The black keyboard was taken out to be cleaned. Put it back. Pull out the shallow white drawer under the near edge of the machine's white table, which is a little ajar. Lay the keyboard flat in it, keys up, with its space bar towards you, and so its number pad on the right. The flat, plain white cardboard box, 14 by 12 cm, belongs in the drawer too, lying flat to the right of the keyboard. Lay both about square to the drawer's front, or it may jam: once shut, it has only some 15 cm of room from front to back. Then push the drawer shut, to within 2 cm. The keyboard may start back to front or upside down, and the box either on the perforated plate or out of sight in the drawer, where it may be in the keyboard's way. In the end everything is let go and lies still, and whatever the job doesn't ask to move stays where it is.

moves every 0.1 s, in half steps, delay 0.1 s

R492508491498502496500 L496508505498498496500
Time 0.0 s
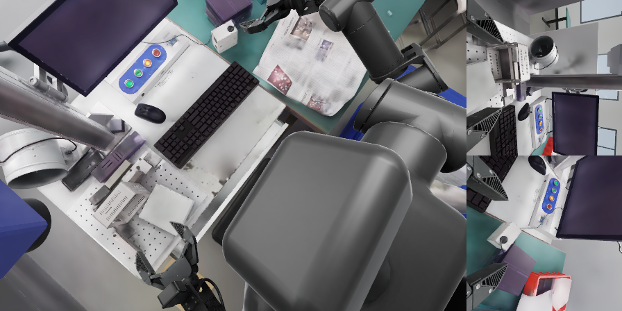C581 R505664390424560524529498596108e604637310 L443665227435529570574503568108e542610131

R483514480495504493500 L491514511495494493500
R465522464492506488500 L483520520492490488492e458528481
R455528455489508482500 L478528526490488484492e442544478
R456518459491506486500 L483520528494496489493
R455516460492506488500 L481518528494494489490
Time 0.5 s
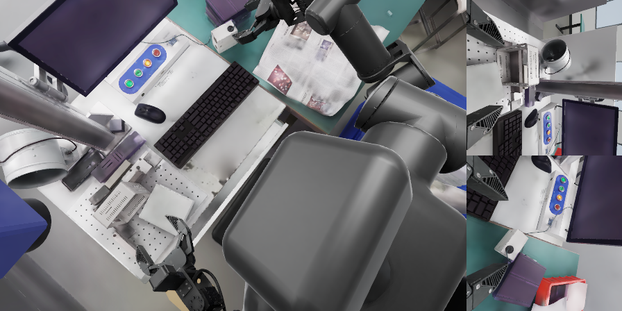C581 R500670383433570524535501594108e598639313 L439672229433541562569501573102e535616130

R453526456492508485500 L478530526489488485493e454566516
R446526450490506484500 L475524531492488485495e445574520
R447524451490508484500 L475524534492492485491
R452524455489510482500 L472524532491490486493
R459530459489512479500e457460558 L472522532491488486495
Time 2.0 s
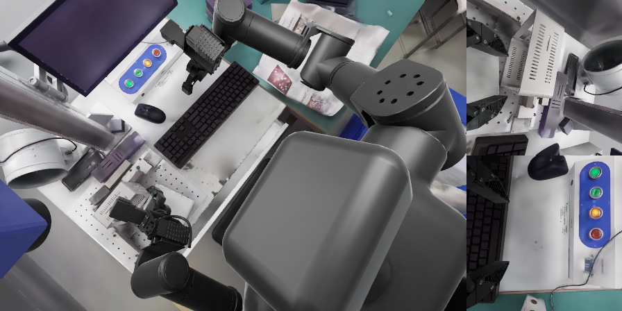C581 R469695348480597511561503580103e553634327 L425695245445578529546500589075e509657171

R477514480495504490500 L497502503e475500480
R477516477494506489500
R473516471492504491500e462476507
R479512479495504493500e472472513 Le477498480
R488508492501502493500 Le471496472
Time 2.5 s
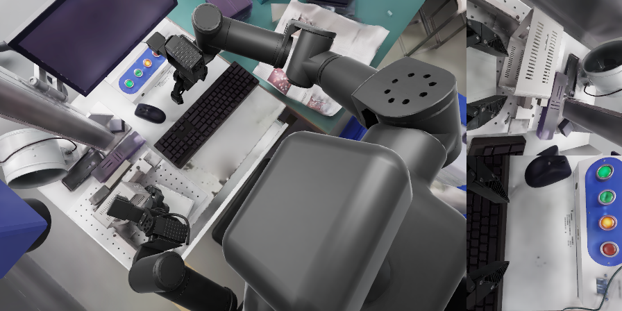C581 R463700341489599506564503577103e543630327 L424695246445579528545500589075e506657170

R489506491500502494500
R488506489498502496500
R489506491498502496500e484480510 Le470494471
R489504491498502496500e487476512 Le461492463
R493504499500502494500 L498504496
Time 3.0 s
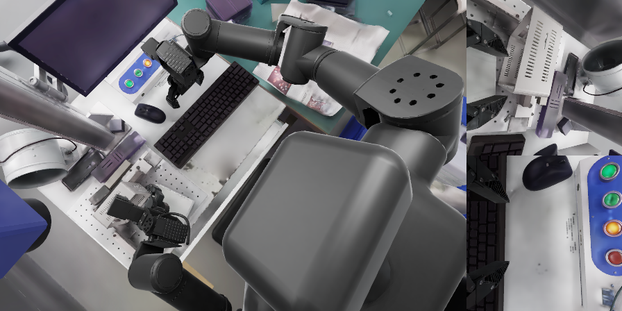C581 R460702338494600504566501575103e539627328 L424695246445578528545499589075e501656165

R493506496
R492502493 Le474494478
R497500497 Le474494478
hold
Re498492506
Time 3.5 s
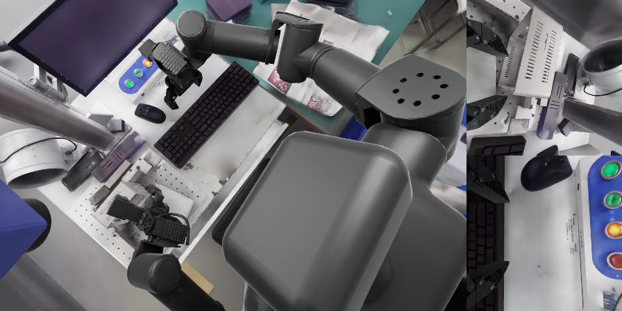C581 R459702337496600504567500575103e536625328 L424695246445578528545500589075e498655161

Re498492506
R500496503
hold
hold
hold
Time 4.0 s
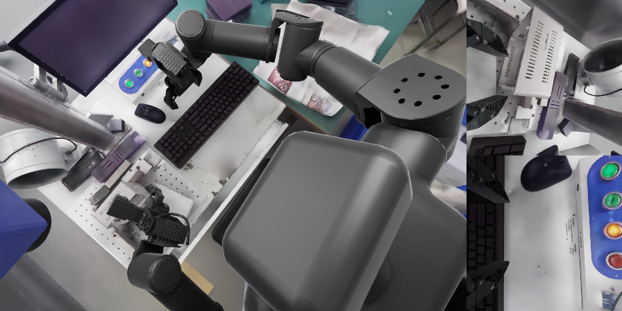C581 R459702337496600504567500575103e536624329 L424695246445578528545500589075e497655161

hold
hold
hold
R500508500 L499504502
R500516500 L495510503
